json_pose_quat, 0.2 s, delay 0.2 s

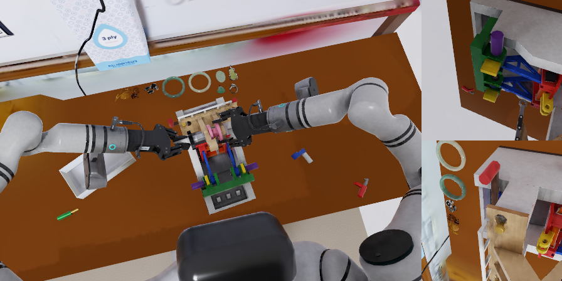R 322 -68 240, 19 73 -65, -92 -10 -38, 44. L 315 29 237, -11 -87 -49, 92 10 -38, 17. Camera 118 7 975, 25 -6 -97, -22 -97 0
{"right": {"position": [0.322, -0.068, 0.240], "rotation": [0.386, -0.722, 0.551, 0.161], "gripper": 0.044}, "left": {"position": [0.315, 0.029, 0.237], "rotation": [0.241, 0.503, 0.700, -0.446], "gripper": 0.017}}

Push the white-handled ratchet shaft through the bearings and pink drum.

{"right": {"gripper": 0.000}, "left": {"position": [0.315, 0.020, 0.237], "rotation": [0.241, 0.504, 0.700, -0.445], "gripper": 0.000}}
